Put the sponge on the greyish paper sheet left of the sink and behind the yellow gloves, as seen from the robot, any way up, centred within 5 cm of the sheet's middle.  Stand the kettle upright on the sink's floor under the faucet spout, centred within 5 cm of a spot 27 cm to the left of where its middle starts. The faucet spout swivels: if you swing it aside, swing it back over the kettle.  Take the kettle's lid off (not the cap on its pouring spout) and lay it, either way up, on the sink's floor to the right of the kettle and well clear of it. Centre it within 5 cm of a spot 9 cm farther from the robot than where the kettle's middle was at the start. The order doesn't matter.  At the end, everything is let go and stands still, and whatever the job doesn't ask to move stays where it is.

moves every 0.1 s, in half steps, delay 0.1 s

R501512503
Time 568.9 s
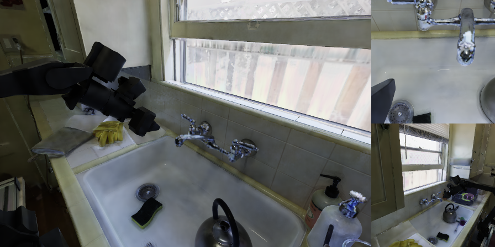C528 R471560363558563552569495428085

R502544508495496504500
R500586514490492508500
R494622516488490511500
R483646511485488512500
R473654504484488513500
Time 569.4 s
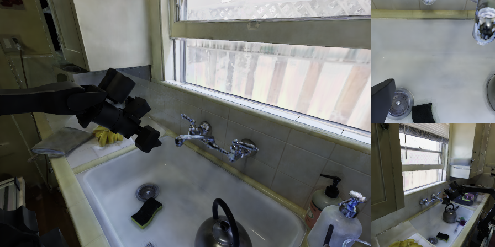C528 R470579366552570550573495432085

R464650493484488513500
R459632485488488511500
R463602483492492509500
R477562487494494506500
R490524493
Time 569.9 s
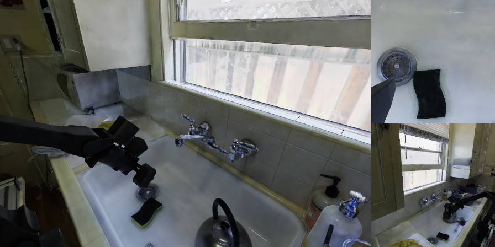C528 R462611363540579546579495439085

R498504499
hold
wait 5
R501506503
R504522508500498500500
R508546513497494501500
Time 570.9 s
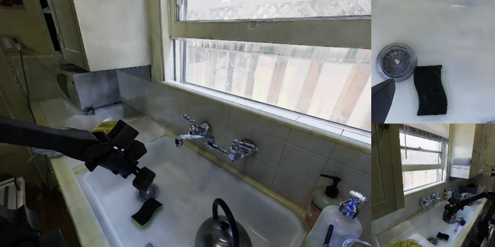C528 R461613363539580546580495440085

R511568517496490502500
R506588516496488502500
R501598513496486502500
R494604506496486502500
R488602499496486502500
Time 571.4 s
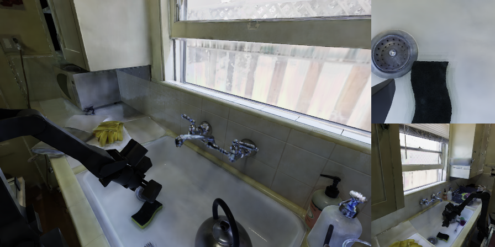C528 R462633366533582547585495448085

R481596492496486502500
R478584490496486502500
R477570487496488502500
R482552488499492502500
R487532491
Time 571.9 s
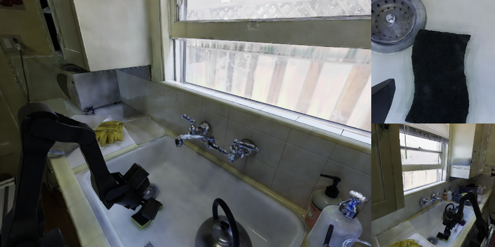C528 R458654363526584547591495458085

R495512497
hold
hold
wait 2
R501512503
R503524507
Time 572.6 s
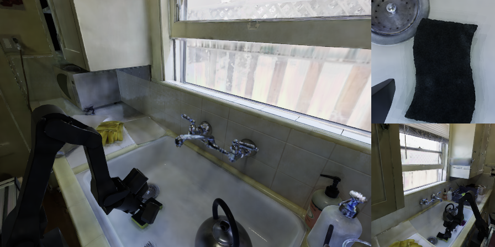C528 R457657363526584548591496459085

R503524509
R503522509
R504526508
R504522508
R504524508
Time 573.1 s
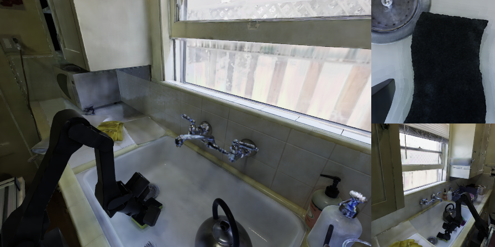C528 R457663364525584548591496459085

R504526508
R504524508
R504516505
R502510504
R503504502500500500461
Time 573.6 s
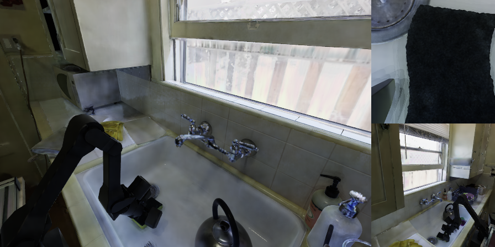C528 R458669366525584548591496459085

R502502501500500500461
R500500500500500500476
R500500500500500500494
R500500500500500500495
R500500500500500500494
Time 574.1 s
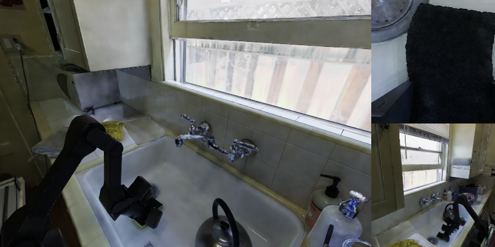C528 R458669366525584548591496459053

R500500500500500500504
R499472502
R499446502500502500500
R497418515501500498500
R491404528502498497500
R485404552505492496500
R482412570505490496500
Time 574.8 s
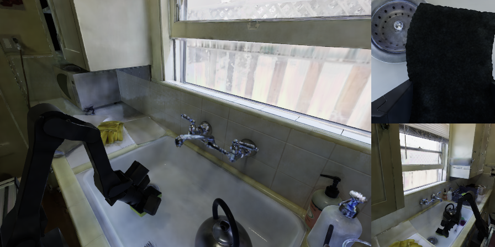C528 R457652370526583549592495461053

R478418579504488498500
R477422581506488499500
R477424581506488499500
R479424582507490497500
R477422581507490497500
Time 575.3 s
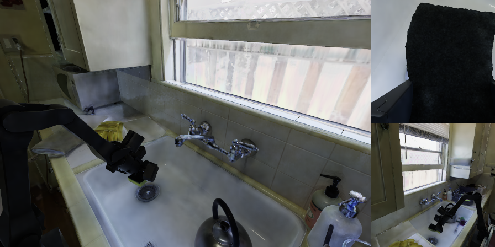C528 R452633390522581555595495470053

R477422581506492499500
R479420582506494499500
R477422581506494499500
R477424581506494499500
R477424581506496499500
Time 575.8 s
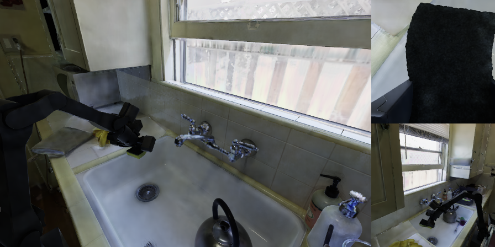C528 R447614410519578560597494476053

R477424581506498499500
R478424579507498500500
R487454549
R496484517
hold
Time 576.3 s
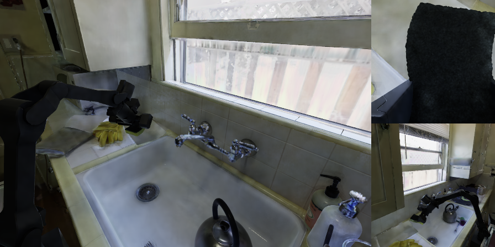C528 R442599427518575564597495478053

hold
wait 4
R500500507
R498502525
R500504550503498499500
R500510572506496499500
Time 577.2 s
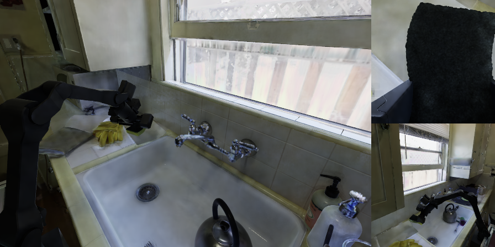C528 R442600430518575564597495478053

R496516589507496497500
R492522598508498498500
R488530600508498498500
R487538595508496498500
R482538589508496498500
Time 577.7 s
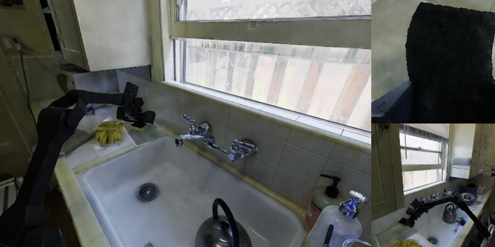C528 R441606453517571569598495481053

R481540576508498498500
R482538560507498500500
R487530542
R493518524503498499500
R496506509
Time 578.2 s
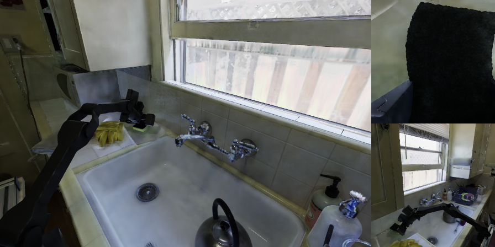C528 R437616468516567572598495483053

hold
hold
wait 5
R499512502
R502526501
R499522502
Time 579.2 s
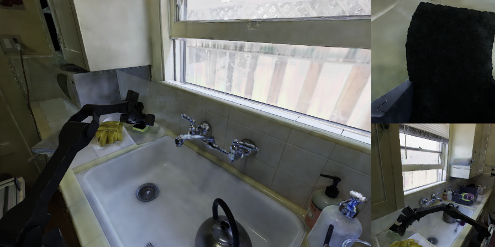C528 R437617469516566573598495483053

R498518499
R501514498
R500510500500500500529
R499504502500500500529
R500504500500500500518
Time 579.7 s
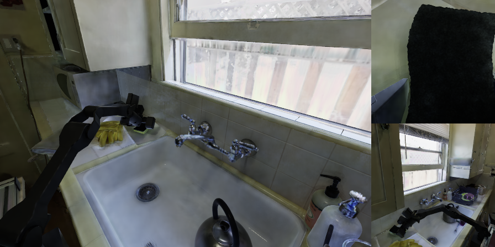C528 R437621469516566573598495483073

hold
hold
hold
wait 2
R495476475
R492450451
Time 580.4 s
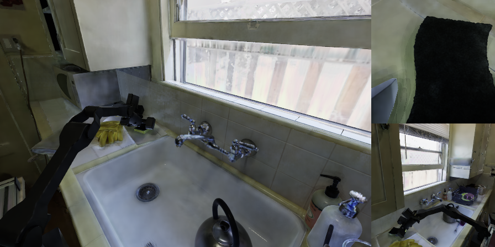C528 R437621468516566573598495483081

R492442430504510505472
R494444422509520511472
R495452417510526514486
R497450418510526514507
R498448417511524512500
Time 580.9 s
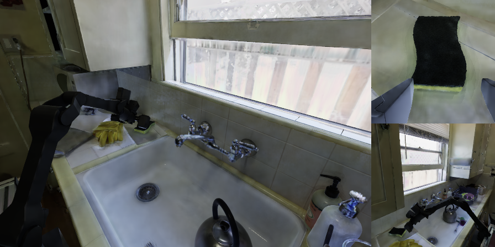C528 R435606451522563574595502470055

R496448416513524513500
R497470450506514509500
R498490484502504504500
hold
hold
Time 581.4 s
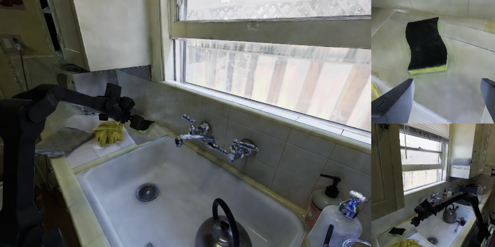C528 R434598439528560575590511458054

hold
hold
R508498496502504501500
R530496479504514505500
R562496454508526510500
R588494429513538516500
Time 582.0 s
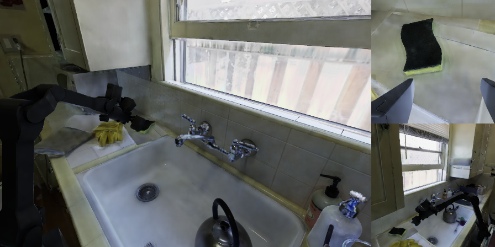C528 R438597436530560574587514453054

R606492405518548519500
R614494383523556523500
R612498363526562522500
R606504345531564523500
R592508336533566522500
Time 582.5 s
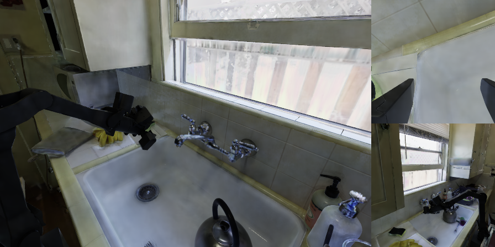C528 R464595409553554565554538425054

R575512333534564520500
R557514339535560516500
R540520349534556513500
R525520365531550511500
R511520390526540508500
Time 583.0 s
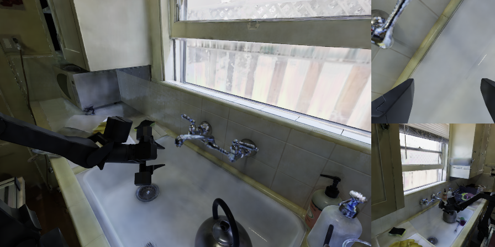C528 R480597370576546545505566425054

R507516418521530504500
R502508451513518502500
R501502481506506502500
hold
hold
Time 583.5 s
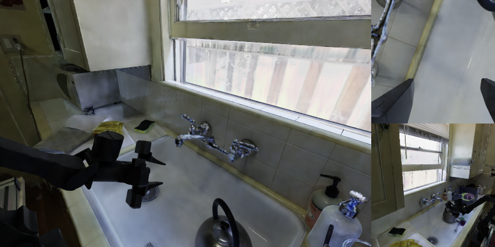C528 R482600355583543536490575435054

hold
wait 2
R506500499503502499500
R526502493509508501500
R549504484519514503500
R572504475531520504500
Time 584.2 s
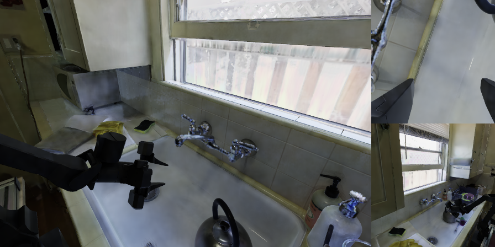C528 R485600354584542535487577438054

R585508463538522501500
R593514447540524501500
R590518433540524501500
R584520424540522498500
R572520421535520497500
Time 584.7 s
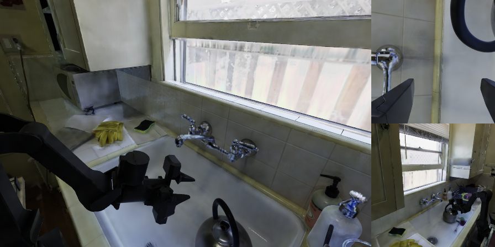C528 R507603341590532529477592470054

R556518427529518496500
R539516442522512496500
R522512464514508497500
R510504485506504499500
hold
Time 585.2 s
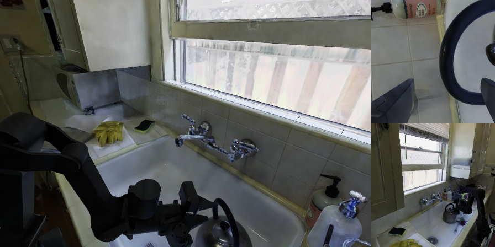C528 R518606327594524524478597492054

hold
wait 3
R511504502
R522508503502498501500
R521506504
R521506504
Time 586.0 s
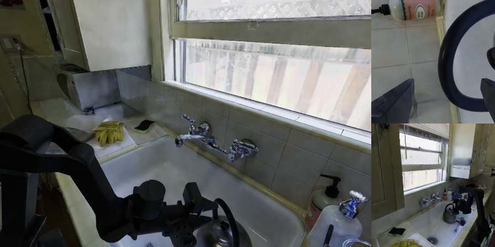C528 R520607327594524524477597492054

R524508507500496500500
R520506506
R521506504
R524506507
R522504507
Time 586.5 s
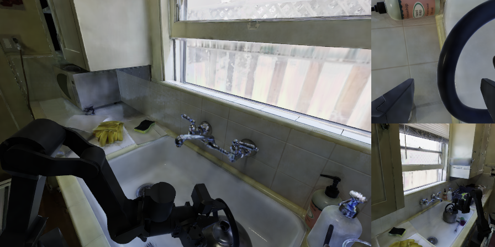C528 R526609328594524526477597493054

R520506506
R523506508
R520504506
R513504506
R509504504
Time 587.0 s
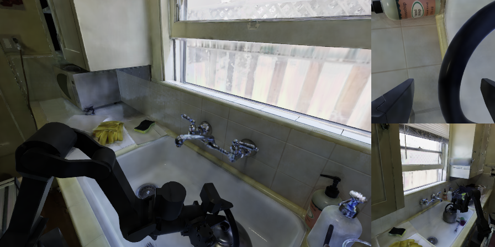C528 R531610329594524526477597492054

R506502502502500501460
R502500501502500501460
R499500502500500500461
R500500500500500500481
R500500500500500500483
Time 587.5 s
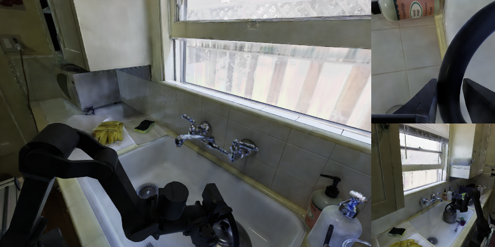C528 R532611330593524526477597493017

R500500500500500500483
R499500502500500500483
R497488501
R496480502500498500490
R480470508500490500490
R464460514499484497490
R451454520499478497490
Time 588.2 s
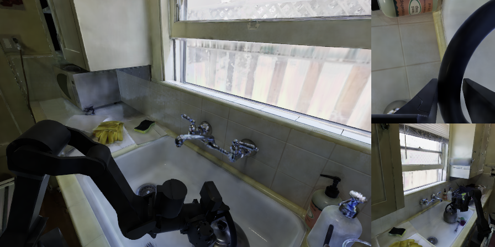C528 R529608330592527529475596492016

R447454522501476498490
R468468515501484498490
R491484506
R503490499
R503488499
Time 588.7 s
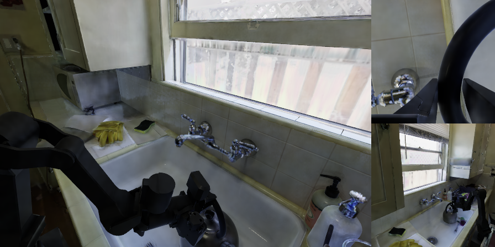C528 R521603334587527541475596489016

R503488499
R503492499
R503496499
hold
hold
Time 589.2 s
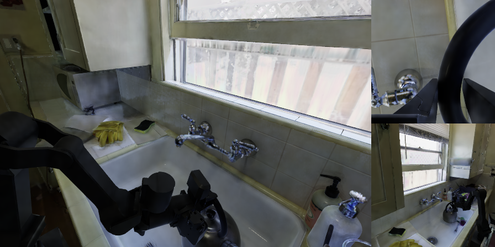C528 R521601334587526541477597489016

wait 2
R492504516500498500490
R471510558500486500490
R438518608499472502490
R408526643501462503490
R382528652501456503490
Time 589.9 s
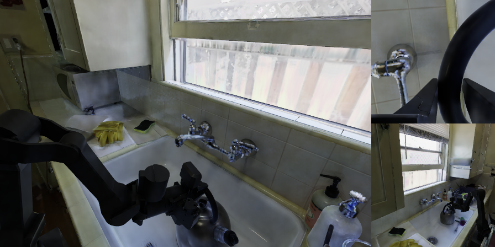C528 R513604348582526552478597486016

R370528642499456502490
R371524618499458502490
R389518587499466502490
R428512551499480502490
R472506517500492500490
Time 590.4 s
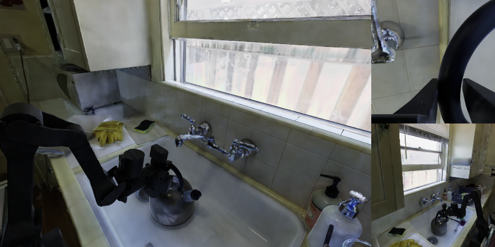C528 R484609378559527576483596479016

R494502501
hold
hold
hold
hold
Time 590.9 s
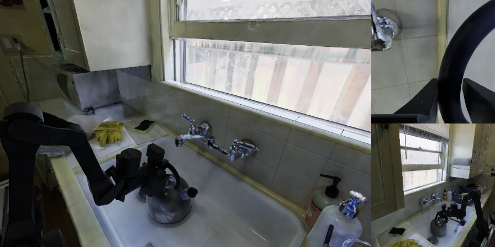C528 R482609379558527577483596479016

hold
R503512502
R507524504
R505520503
R502512504
R501512503
R500512500
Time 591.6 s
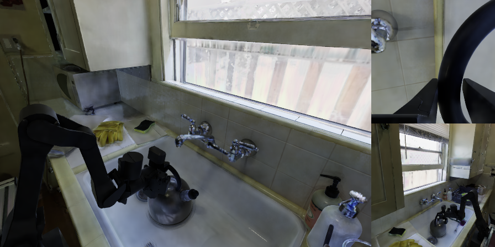C528 R483612380558526577484597479016

R498514499
R498512499499500502538
R498510499499500502538
R498510499498500503533
R498506499499500502511
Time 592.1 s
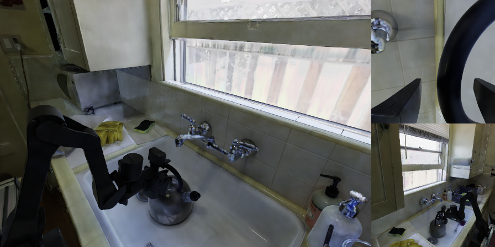C528 R483613380558525577485597480049

R497508498
R498506499
R499506497
hold
hold
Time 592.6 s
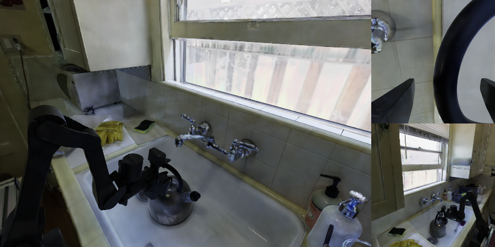C528 R483614380558526577484597480053

R488488482
R476476467
R460458445499512502500
R453446430500524500500
R470468451477510473500
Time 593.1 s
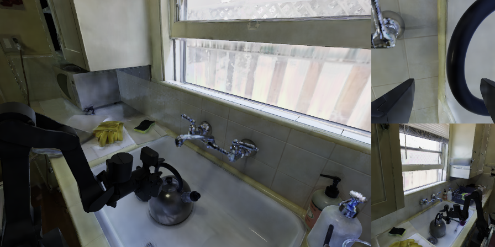C528 R477607372561526575484597480053

R491492482454492446500
R500498500437478425500
R499500502430476417500
R500502500427476415500
R500500500427474415500
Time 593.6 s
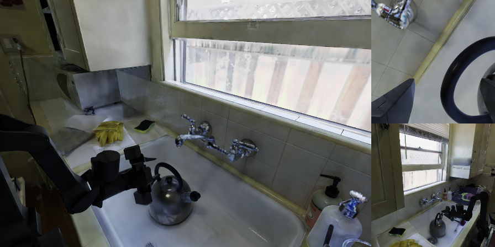C528 R473606369567523571536573442053

R500500500457484450500
R501500498485496483500
hold
hold
hold
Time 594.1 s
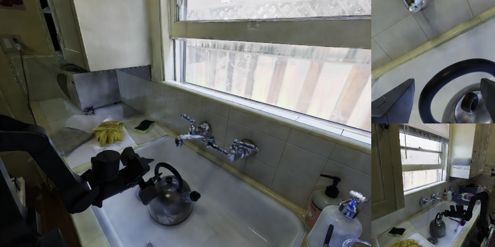C528 R473607369567522571559543431053

hold
R502504501497498498500
R505516503486494496500
R507532504473490489500
R508544506463486487500
R510552507458480484500
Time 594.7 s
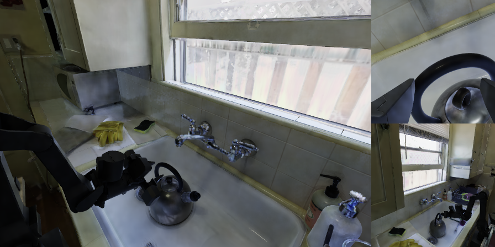C528 R474611369565528571564531429053

R509556504456476483500
R507554500458476484500
R504546501464478486500
R504538501471482490500
R503522499483488493500
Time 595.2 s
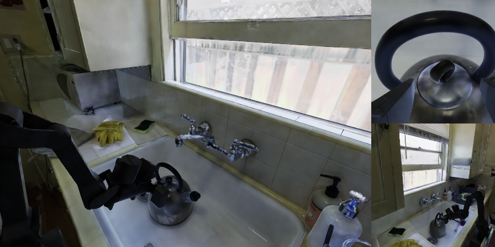C528 R475625369555546570579498438053

R500510500494494498500
hold
hold
hold
hold
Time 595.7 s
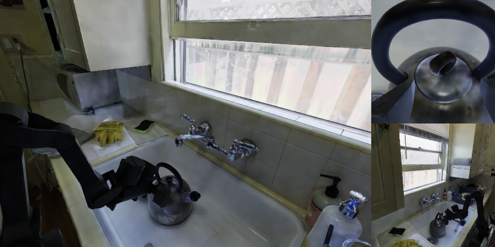C528 R475627369553548570581494442053

R506504509500498500500
R512512518
R511510517500496500500
R512508518
R514512519501496498500
R511512517
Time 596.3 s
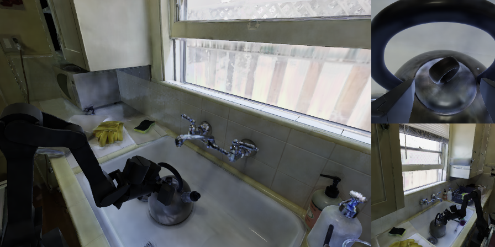C528 R478629372551549571582495444053

R511510517
R511512519
R511510517
R512510515
R514512519
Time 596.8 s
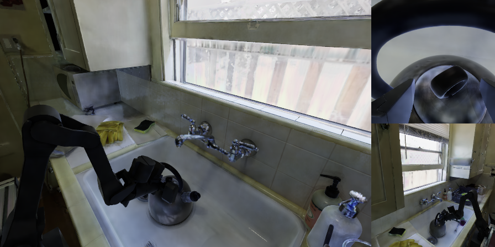C528 R481632376551548572583494445053

R512510515
R508506510
R506506506
R504504505500498500460
R501502503498498499460
